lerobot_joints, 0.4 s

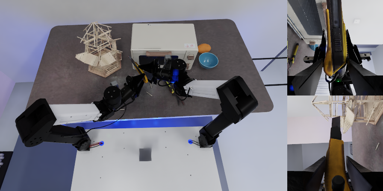R joints 32 88 39 47 -39 89, 302 12 218, 32 95 -4, -6 -3 -100, 39. L joints -54 75 24 51 -9 -90, 250 2 216, 71 -71 -1, 1 -1 100, 46. Camera -176 5 847, 47 -1 -88, -3 -100 -1
{"right_j1.pos": 32.5, "right_j2.pos": 87.9, "right_j3.pos": 39.2, "right_j4.pos": 46.7, "right_j5.pos": -39.3, "right_j6.pos": 89.2, "right_grip.pos": 44, "left_j1.pos": -54.2, "left_j2.pos": 75.3, "left_j3.pos": 24.1, "left_j4.pos": 50.9, "left_j5.pos": -9.1, "left_j6.pos": -90.3, "left_grip.pos": 53}

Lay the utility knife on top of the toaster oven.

{"right_j1.pos": 32.6, "right_j2.pos": 87.9, "right_j3.pos": 39.2, "right_j4.pos": 46.7, "right_j5.pos": -39.0, "right_j6.pos": 89.2, "right_grip.pos": 23, "left_j1.pos": -54.3, "left_j2.pos": 75.3, "left_j3.pos": 23.9, "left_j4.pos": 51.0, "left_j5.pos": -9.2, "left_j6.pos": -90.3, "left_grip.pos": 74}
